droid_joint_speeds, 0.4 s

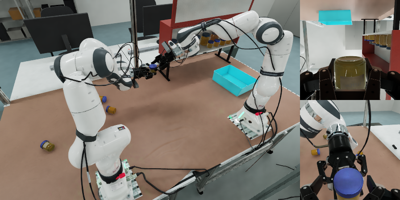R joints 27 13 21 -111 84 156 -106, 487 50 341, 17 85 -50, 98 -20 0, 88. L joints 7 19 -37 -121 -99 127 -40, 493 41 296, 3 -98 -19, 100 3 1, 53. Camera -399 491 950, 66 -31 -69, -42 -91 1

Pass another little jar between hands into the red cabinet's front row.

[0.00, 0.00, 0.00, 0.00, 0.00, 0.00, 0.01, 0.05, 0.00, 0.00, 0.00, 0.00, 0.00, 0.00, 0.00, 0.87]
